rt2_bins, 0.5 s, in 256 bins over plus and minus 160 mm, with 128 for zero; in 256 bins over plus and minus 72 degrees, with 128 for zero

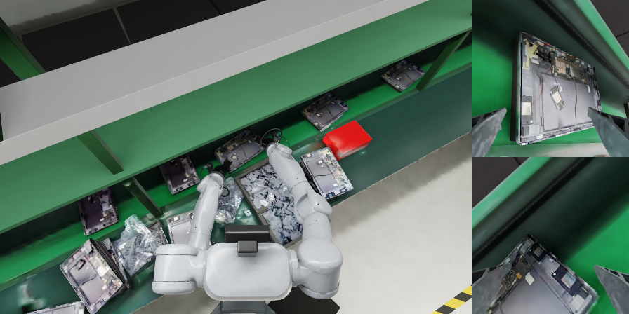R 688 -114 81, 76 21 -62, -13 -88 -45, 78. L 536 86 75, 76 -21 -62, 39 -60 69, 78. Camera -83 20 1292, 48 1 -88, 0 -100 -1

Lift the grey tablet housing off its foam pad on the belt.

0 130 128 123 128 128 128 0 131 125 122 125 129 130 0
